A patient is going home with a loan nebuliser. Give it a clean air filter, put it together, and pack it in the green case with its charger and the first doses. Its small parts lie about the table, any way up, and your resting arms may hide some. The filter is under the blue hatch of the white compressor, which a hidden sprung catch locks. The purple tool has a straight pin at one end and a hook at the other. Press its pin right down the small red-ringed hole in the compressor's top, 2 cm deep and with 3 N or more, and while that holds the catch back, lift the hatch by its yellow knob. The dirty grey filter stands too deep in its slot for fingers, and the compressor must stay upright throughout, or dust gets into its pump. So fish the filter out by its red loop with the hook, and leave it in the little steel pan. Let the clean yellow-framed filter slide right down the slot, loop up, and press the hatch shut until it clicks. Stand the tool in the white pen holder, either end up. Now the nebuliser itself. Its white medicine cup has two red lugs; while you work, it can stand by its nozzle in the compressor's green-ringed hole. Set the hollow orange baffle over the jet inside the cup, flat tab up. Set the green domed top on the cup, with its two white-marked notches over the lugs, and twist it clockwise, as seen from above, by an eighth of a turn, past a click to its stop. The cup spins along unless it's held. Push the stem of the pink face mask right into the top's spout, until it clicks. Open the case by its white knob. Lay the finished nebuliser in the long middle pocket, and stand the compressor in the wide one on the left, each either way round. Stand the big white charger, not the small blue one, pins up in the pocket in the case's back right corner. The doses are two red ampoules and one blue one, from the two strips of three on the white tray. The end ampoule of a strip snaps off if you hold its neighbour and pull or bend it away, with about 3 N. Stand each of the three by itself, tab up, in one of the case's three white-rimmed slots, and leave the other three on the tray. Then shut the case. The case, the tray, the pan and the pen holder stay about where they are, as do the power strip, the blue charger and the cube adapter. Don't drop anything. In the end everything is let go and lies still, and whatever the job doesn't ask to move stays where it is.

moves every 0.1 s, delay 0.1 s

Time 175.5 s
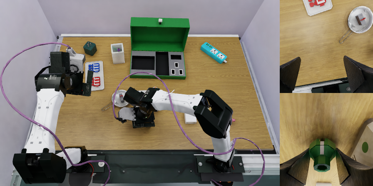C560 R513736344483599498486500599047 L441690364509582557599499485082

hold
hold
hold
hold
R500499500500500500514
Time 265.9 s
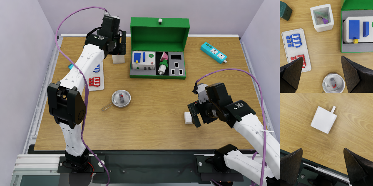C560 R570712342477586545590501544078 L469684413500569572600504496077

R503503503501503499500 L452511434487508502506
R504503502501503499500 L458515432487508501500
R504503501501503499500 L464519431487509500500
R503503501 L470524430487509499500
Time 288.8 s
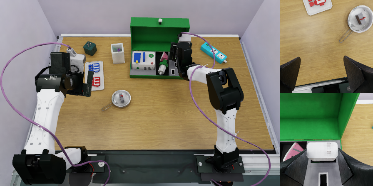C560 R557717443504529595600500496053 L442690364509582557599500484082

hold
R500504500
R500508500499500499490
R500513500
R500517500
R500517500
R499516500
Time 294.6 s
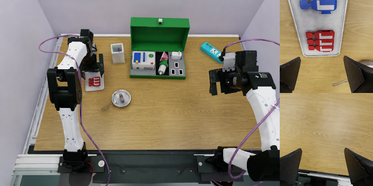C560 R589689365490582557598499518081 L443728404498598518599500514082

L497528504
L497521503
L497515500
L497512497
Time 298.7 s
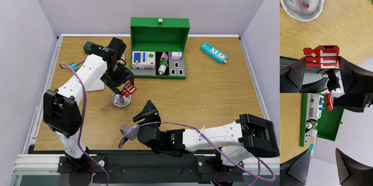C560 R509694346463523590476404515047 L490700370519597514569477569061

R474497502518497491500 L504488491499498497490
R482497510513499494500 L504489491499499497490
R488496516508501497500 L503490492
R490497520505502499500 L503493495
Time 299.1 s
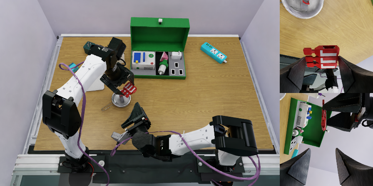C560 R501694347460514591467406500047 L490698368520597514567476570061

R493499516 L502496498
R495503508
R497505501 L501499502
R498506500 L501499503
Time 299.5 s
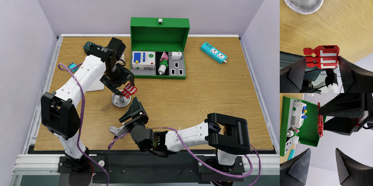C560 R499692352462511592469405498047 L491698367521597513567476570061

R498507500 L501499503
R498507500 L500499503
R499506500 L500500502
R500504500 L500501502
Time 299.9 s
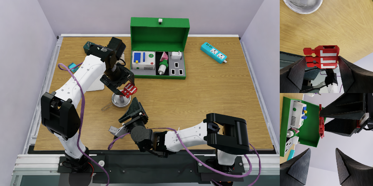C560 R499693352461512592467406498047 L491697368522597513567475570061

hold
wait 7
R496502508
R492502517499500498500
R489502523
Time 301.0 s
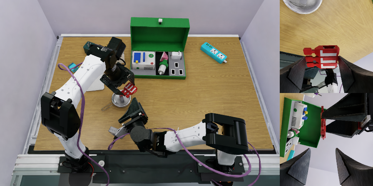C560 R498694353461512591466406499047 L491697368522597513567475570061

R487500525
R488500520
R488503517
R490502514
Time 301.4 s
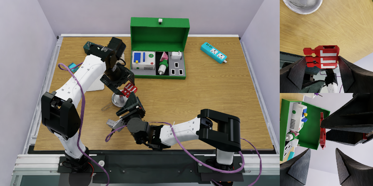C560 R496695361463513592466406500047 L491697368521597513567476570061

R491500512
R493499507
R495498503
R496498501
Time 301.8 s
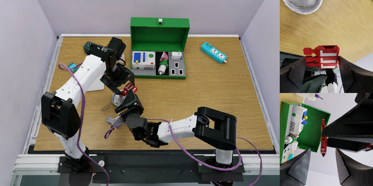C560 R494696363462513592466406500047 L491697368521597513567476570061

R497498501
R497498501
R498497501
R498498501
hold
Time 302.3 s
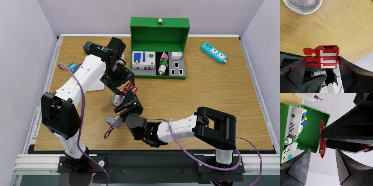C560 R494695363462513591466406499047 L491697368521597513567476570061

hold
hold
hold
hold
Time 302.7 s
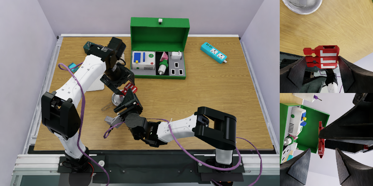C560 R494695363462513591466406499047 L491697368522597513567475570061

hold
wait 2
R501501501
R501502503
R501502503
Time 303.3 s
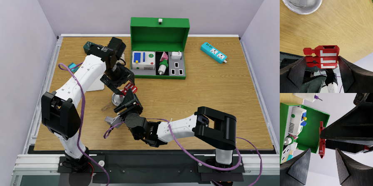C560 R494695364462514591465406499047 L491697368522597513567475570061

R501502502
hold
hold
hold
R500500499500500501472
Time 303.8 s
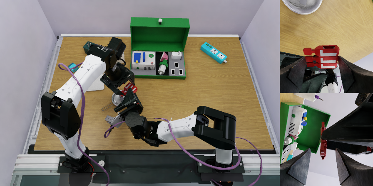C560 R494696364462514591465406500047 L491697368522597513567475570061

R500500499500500501472
R500500499500500501480
hold
hold
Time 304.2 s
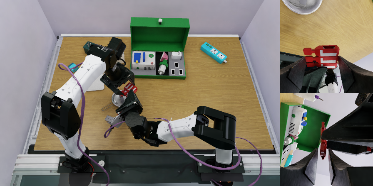C560 R494696364462514591465406500020 L491697368522597513567475570061

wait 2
R500500499500500501480
R500501499500500500480
R500501499500500500489
R500502499500500500490
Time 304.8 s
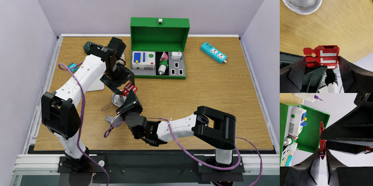C560 R494695364462513591466406499011 L491697368521597513567475570061

R500502499500500500490
hold
hold
hold
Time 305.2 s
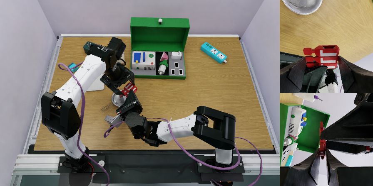C560 R494695364462513591466406499011 L491697368521597513567476570061

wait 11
R505500494
R509498488
R515497487499500500490
R519496487498501500490
R532496503495505507490 L500499502
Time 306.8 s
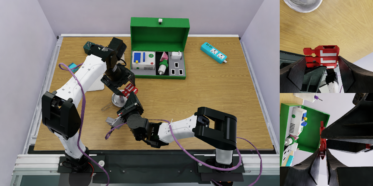C560 R496696362460513591466406499011 L492697367522597512568476569061

R542496519491509515490 L499499502
R556492536488513526490
R566489548485515535490
R569491552485515541490 L498497500503506501490
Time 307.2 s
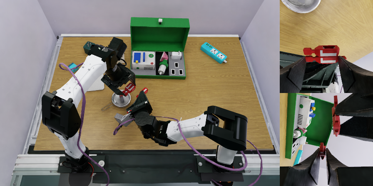C560 R512698370470517594481403511011 L492697367522597513568475569061

R567495550485514543490 L498496500505512502490
R560499550485513546490 L498492500511525503490
R555502551486513547490 L499488500516536504490
R547504552487513549490 L499487500520545506490
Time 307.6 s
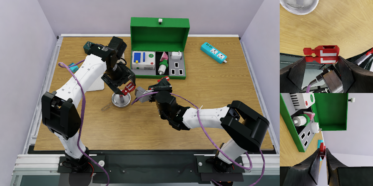C560 R536698387483519597523406523011 L491696368523596515578472557061

R540506552488513550490 L499486500523550508490
R528505554489514552490 L500487499525554509490
R518503558491515554490 L502488498526556510490
R508505562493517556490 L501490499528556510490
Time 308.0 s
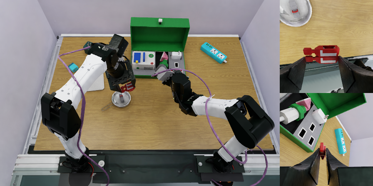C560 R552704403493525597566428523011 L491694368526594522595471511061

R506508562493518557490 L501492501529556511490
R504509561495519556490 L500495501529555512490
R504507560496520555490 L500500500528554514490
R501506547499517545490 L500503500528553516490
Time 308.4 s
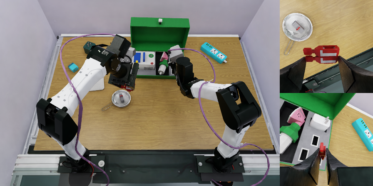C560 R557712422502530595595470508011 L491691369532590531589483457061

R498506535500513535490 L501503501529553516490
R496507520501507523490 L502502502530552517490
R495506514503503515490 L502500503531552517490
R497496512504502510490 L503499505532551517490
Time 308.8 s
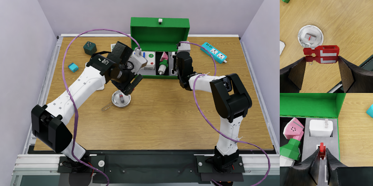C560 R557721428505535594600495497011 L490692368536586537558510419061

R497486512506501507490 L504499505533550517490
R498480511507501505490 L505500505534549518490
R498478511507500504490 L506501505534549519490
R499479510506500504490 L507504506535548520490
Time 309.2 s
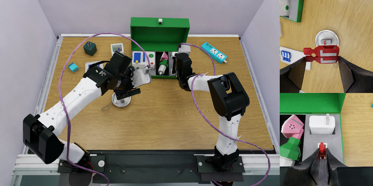C560 R556722428505535594600498496011 L490692368541581542514540410061

R499480510506500504490 L507507507536547520490
R499481509505500503490 L508509506534543519490
R499482508505500502490 L509507506532540517490
R498485506504500502490 L510502506527531513490
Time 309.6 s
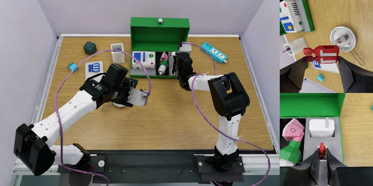C560 R556720430504532595600500495011 L489696369545576547470563428061

R498491503 L510501506522525510490
R500495501 L509499504514516506490
R500496500 L508500502509511503490
R500496500 L506501500505507501490
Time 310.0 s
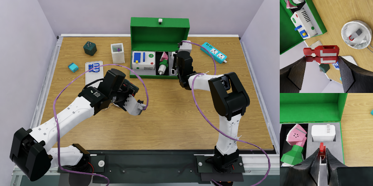C560 R556718431504531595600501496011 L490695371548572551454570445061

R500497500 L505504498503505500490
R500497500 L504505497501503500490
R500497500 L504506497
R500497499 L504505497
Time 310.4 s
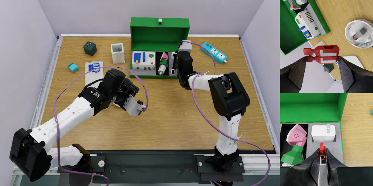C560 R556718431504531595600501496011 L491695371548571551452571448061

R500497500 L504503497
R500497499 L503502497
R500498499 L502500498
L502499499
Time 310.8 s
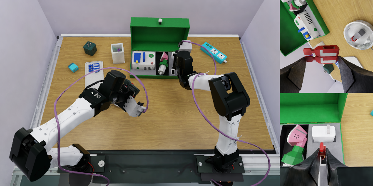C560 R556717431504530595600501496011 L491696371549571551451571449061

hold
R500503499
R500503499
R500503499
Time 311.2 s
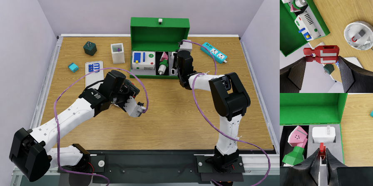C560 R556717431504530595600501496011 L492696370549571551451571449061

R500503499
R500507499498500499490
R501511499497500499490
R501515499497500498490
R501519498496500498490
R501523498495500498490
R501526498495499498490
R501530498495499498490
R501533498496500498490
R501534499496500498490
R502533499497500498490
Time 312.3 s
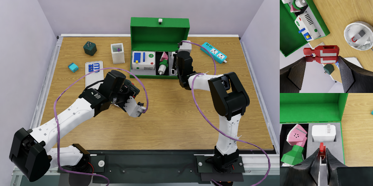C560 R556720431504531595600501496011 L492696370550571551451571449061

R502528498
R502524498
R502522497
R502522496497500498490
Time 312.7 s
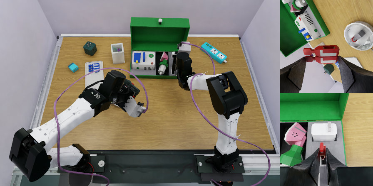C560 R556721431504530595600501496011 L492696370550571551451571449061

R502523496497500498490
R503524496497500498490
R502523495497500498490
R503519494496500498490
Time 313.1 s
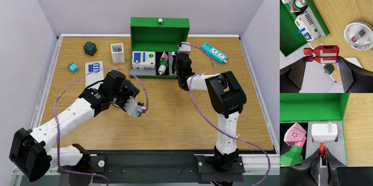C560 R555722432503528596600502496011 L492696370550571551451571449061

R503519493495499497490
R503519493494499497490
R503518494494500497490
R503518494494500497490
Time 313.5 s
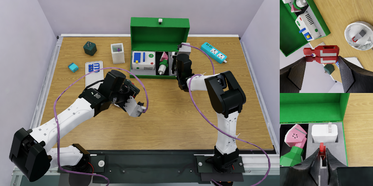C560 R555722432503527596600503496011 L492696370550570551451571449061

R503518494494500497490
R503518494494500497490
R503517494494500497490
R503517494494500497490
R503517494494500497490
R503517494494500497490
R503517494494500497490
R503517494494500497490
R503517494494500497490
R503515495495500497490
R502512496496500498490
R502509497497500498490
R501506497
R501504498498500499490
R500501499499500500490
R500497499
R500493500
R500489500
R500484500
R500485500
R500484500
R500484500
R500484501
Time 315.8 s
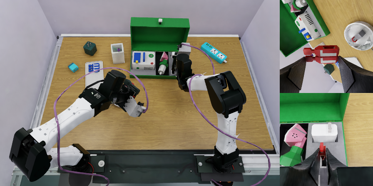C560 R555722432503527596600502496011 L492696370550571551451571449061

R500484501
R500484501
R500485501
R499485503
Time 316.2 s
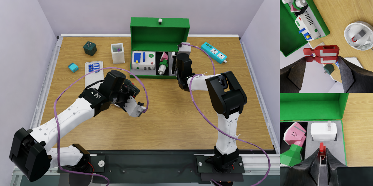C560 R556723430504532595600500496011 L492696370550571551451571449061

R498481506506500502490
R496475509509500503490
R497475509509500503490
R497476509509500503490
R496476509509500503490
R496477508508500503490
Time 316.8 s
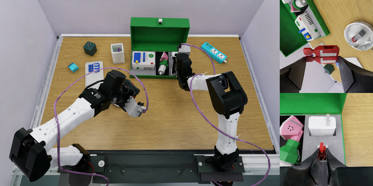C560 R556724430504534594600499496011 L492696370550571551451571449061

R497480508507500503490
R497485506505500502490
R498492504503500501490
hold
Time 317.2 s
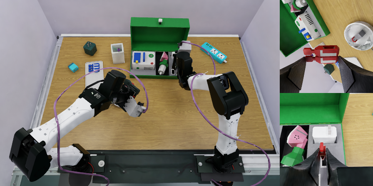C560 R555718432503527596600502496011 L492696370550571551451571449061

R500503499
R500504499
R500504498
R500504499
R500504499
R500504499
R500504499
R500504499
R500504499
R502506495497500499490
R503507492494500498490
R503510492494500498490
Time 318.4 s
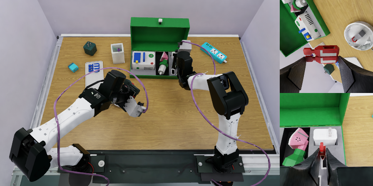C560 R555718432503528596600502496011 L492696370550571551451571449061

R503512492494500498490
R503508494497500499490
R502506495
R502506495
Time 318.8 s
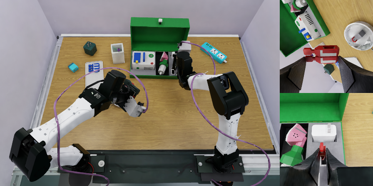C560 R556720431503531595600501496011 L492696370550571551451571449061

R502505495
R502506495
R502506495
R502506495
R502505496
R502503497
R501501498
hold
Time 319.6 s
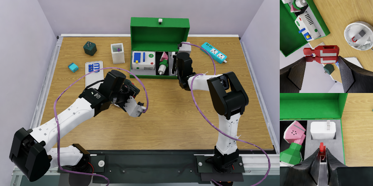C560 R556721430504532595600500496011 L492696370550571551451571449061

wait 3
R500504500499500499490
R500507500498500499490
R502509500
R503510500
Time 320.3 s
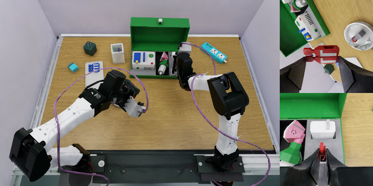C560 R556721430504532595600500496011 L492696370550571551451571449061

R503510500
R503510500
R497510500
R492509501498499499490
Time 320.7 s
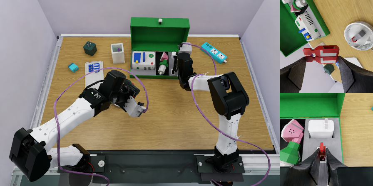C560 R557722430504533594600500496011 L492696370550571551451571449061

R492510501
R493511501
R497511502
R500513502498500499490
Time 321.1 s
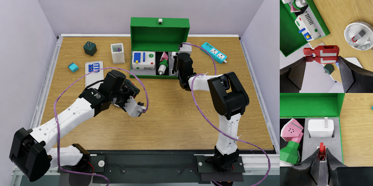C560 R557722430504533594600500496011 L492696370550571551451571449061

R499516503499500499490
R497520504500500500490
R497520504
R497519503
R498517502
R498516501
